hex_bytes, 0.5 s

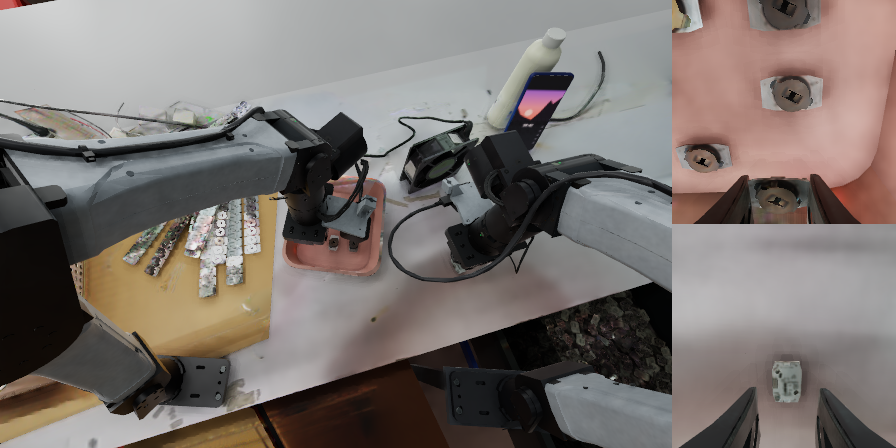R 214 508 158, -2 100 4, 95 1 32, 30. L -50 510 205, 0 100 1, -15 1 -99, 29. Camera 554, -2 92 39, 100 2 0

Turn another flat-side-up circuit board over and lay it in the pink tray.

80280280580B7ED80FB0780B7FE7F87FD809807BF4
